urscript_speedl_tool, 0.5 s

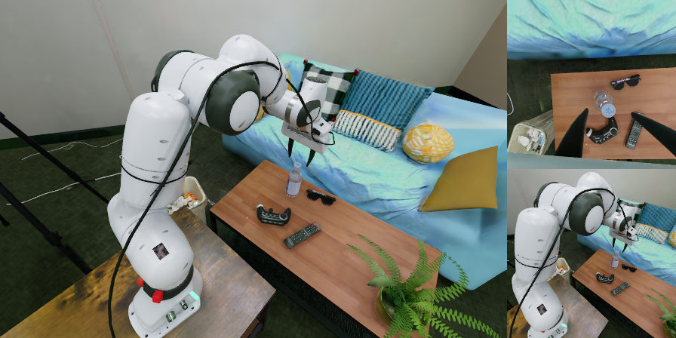R 207 647 721, 0 100 0, 73 0 -68, 85. Camera 873, 1 70 71, 100 -2 0

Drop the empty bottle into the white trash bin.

speedl(in_tool([0.000, 0.000, -0.001, 0.00, 0.00, 0.00]), a=5)
rq_move(0)
